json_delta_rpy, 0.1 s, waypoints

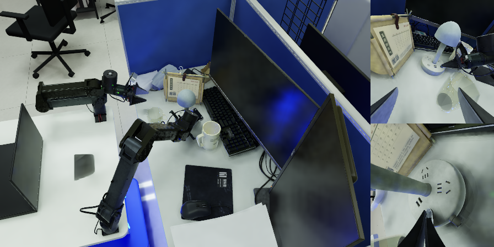R 387 106 41, 20 79 -58, 48 -60 -64, 0. L 233 243 120, 92 -33 -22, -23 -90 37, 89. Camera 178 -733 1075, 16 62 -77, 97 -25 0

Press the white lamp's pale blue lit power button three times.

{"right": {"position": {"x": 4.2, "y": 3.4, "z": 13.3}, "rotation": {"roll": 1.3, "pitch": -1.4, "yaw": 0.0}}, "left": {"position": {"x": 0.0, "y": 0.0, "z": 0.1}}}
